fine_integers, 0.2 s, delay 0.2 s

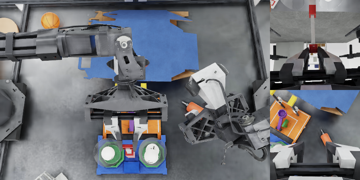R -37 -149 173, 37 21 -90, 51 -86 0, 42. L -129 19 277, -73 0 -68, 0 -100 -1, 20. Camera -173 -7 781, 30 2 -95, 0 -100 -2
-3670,-14853,17276,-28565,-7789,-6435,4247,-12934,1949,27700,-28745,-101,12474,1985

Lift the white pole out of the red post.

-3676,-14844,17278,-28561,-7788,-6431,4190,-12917,4959,31143,-28855,-41,12418,732
